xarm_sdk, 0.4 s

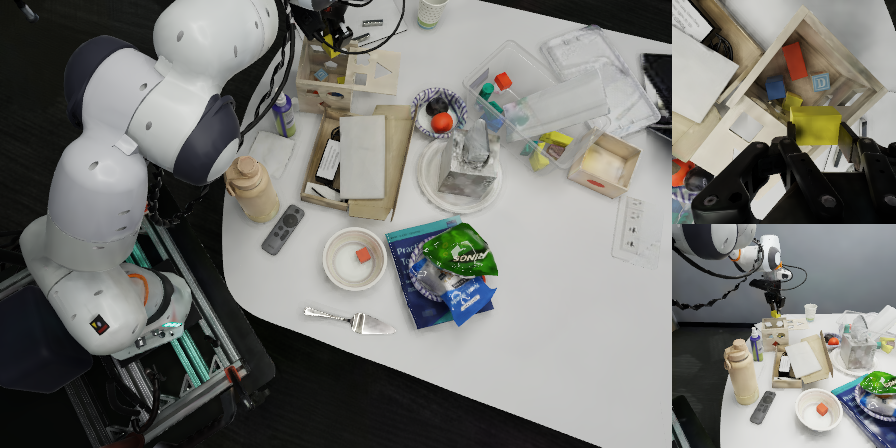R 660 286 208, 3 1 -100, 1 100 1, 43. Camera 280 -306 1076, 15 23 -96, 84 -55 0
arm.set_servo_cartesian([659.8, 286.3, 208.0, 179.4, 1.6, 179.3])
arm.set_gripper_position(417)

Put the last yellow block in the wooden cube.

arm.set_servo_cartesian([663.9, 288.0, 197.2, 180.2, -0.1, 179.3])
arm.set_gripper_position(30)
